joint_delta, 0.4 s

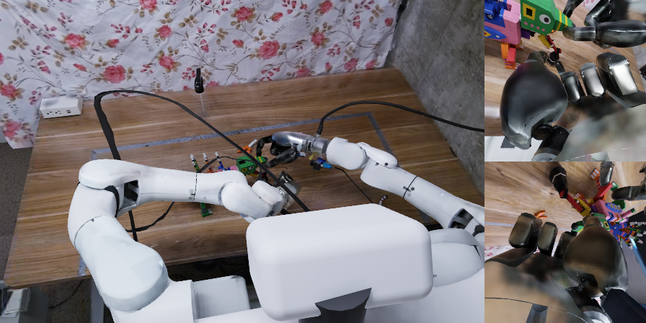R joints -35 -57 -40 -106 1 -1 16, 539 -48 141, -12 76 -64, -99 -16 0, 21, tips 2 -156 237, 3 -187 239, 9 -149 145, 31 -152 139, 49 -153 126. L joints -19 30 106 -122 86 -27 -51, 471 -41 111, 85 33 -41, 17 -91 -38, 20, tips -31 156 224, -30 186 222, -17 158 128, 3 162 122, 21 171 111. Camera -174 120 1060, 61 -9 -78, -15 -99 0

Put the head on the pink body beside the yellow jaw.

R501506496495495491499479t500500500i500500500 L500500500500500500500502r500500500
